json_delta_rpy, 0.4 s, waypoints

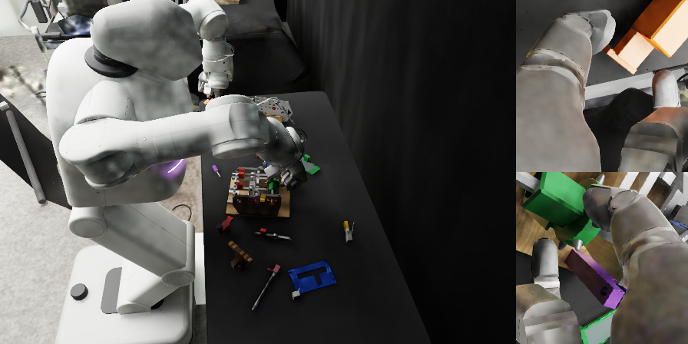R 418 1 114, -48 10 -87, -85 17 49, 31, tips -47 -75 198, -44 -114 198, -24 -78 97, -5 -82 91, 16 -87 80. L 216 603 31, -19 -5 -98, -50 86 6, 39, tips -48 71 198, -47 120 198, -25 77 99, -5 79 94, 14 83 85. Camera 259 -829 1058, 8 68 -73, 99 -12 0

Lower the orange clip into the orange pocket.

{"right": {"position": {"x": -0.1, "y": 0.2, "z": 0.1}, "grip": 0.36, "thumb": {"thumb_x": 0.4, "thumb_y": -0.7, "thumb_z": -0.2}, "index": {"index_x": 0.2, "index_y": 0.6, "index_z": -0.2}}, "left": {"position": {"x": 2.2, "y": 1.0, "z": -10.5}, "rotation": {"roll": -0.2, "pitch": 0.0, "yaw": 0.0}, "grip": 0.41, "index": {"index_x": 0.0, "index_y": 0.1, "index_z": 0.0}}}
